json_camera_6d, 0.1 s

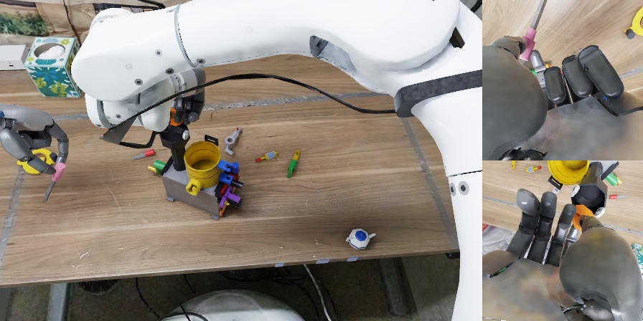R -135 -93 762, -44 27 86, 45 -76 47, 3, tips -77 157 227, -76 169 225, -92 134 186, -105 129 163, -107 127 139. L -363 15 788, 16 86 49, 14 -51 85, 9, tips -66 152 216, -67 174 217, -36 153 135, -15 153 131, 1 157 123. Camera 876, 0 -55 -84
{"right": {"position": [-0.135, -0.093, 0.762], "rotation": [-0.778, -0.593, -0.208, 0.452, -0.757, 0.471], "gripper": 0.003, "thumb": [-0.077, 0.157, 0.227], "index": [-0.076, 0.169, 0.225], "middle": [-0.092, 0.134, 0.186], "ring": [-0.105, 0.129, 0.163], "little": [-0.107, 0.127, 0.139]}, "left": {"position": [-0.363, 0.015, 0.788], "rotation": [-0.977, 0.068, 0.200, 0.138, -0.514, 0.847], "gripper": 0.009, "thumb": [-0.066, 0.152, 0.216], "index": [-0.067, 0.174, 0.217], "middle": [-0.036, 0.153, 0.135], "ring": [-0.015, 0.153, 0.131], "little": [0.001, 0.157, 0.123]}}

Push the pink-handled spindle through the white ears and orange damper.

{"right": {"position": [-0.136, -0.086, 0.768], "rotation": [-0.788, -0.580, -0.204, 0.443, -0.766, 0.466], "gripper": 0.000, "thumb": [-0.077, 0.157, 0.228], "index": [-0.076, 0.169, 0.225], "middle": [-0.092, 0.134, 0.186], "ring": [-0.105, 0.129, 0.162], "little": [-0.107, 0.127, 0.139]}, "left": {"position": [-0.363, 0.015, 0.788], "rotation": [-0.978, 0.067, 0.199, 0.137, -0.515, 0.846], "gripper": 0.000, "thumb": [-0.066, 0.152, 0.216], "index": [-0.067, 0.174, 0.217], "middle": [-0.036, 0.153, 0.135], "ring": [-0.015, 0.154, 0.131], "little": [0.001, 0.157, 0.123]}}
